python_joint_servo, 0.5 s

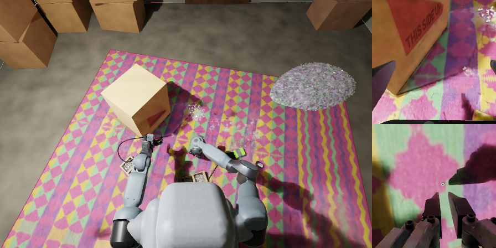R joints -23 72 -42 62 125 -23 64, 439 -82 38, 0 1 -100, -34 -94 -1, 13. L joints 70 -73 -25 -101 -16 35 0, 548 217 242, 82 -13 -56, -16 -99 0, 101. Camera 48 20 1440, 44 -2 -90, -3 -100 1
right.servo_j([-0.406, 1.260, -0.737, 1.081, 2.187, -0.401, 1.123])
right.gripper.move(0.013)
left.servo_j([1.226, -1.267, -0.430, -1.763, -0.274, 0.609, 0.008])
left.gripper.move(0.101)

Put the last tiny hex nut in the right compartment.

right.servo_j([-0.404, 1.284, -0.747, 1.020, 2.169, -0.408, 1.090])
